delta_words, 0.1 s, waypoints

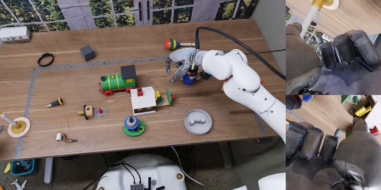R 113 700 495, -15 98 -12, 15 -10 -98, 37, tips -48 -145 227, -43 -191 228, -17 -148 123, 4 -150 118, 19 -160 112. L -561 774 316, 49 58 66, -83 9 54, 37, tips -70 137 224, -70 184 225, -34 144 125, -13 145 122, 3 153 113. Camera 879, 0 86 50, 100 0 0

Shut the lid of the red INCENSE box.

R right 41 up 1 away 11 tipnear 1 cw 3 tipleft 1 open 3t500499500i500500500 L right 0 open 1t500500500i500499500l500500500
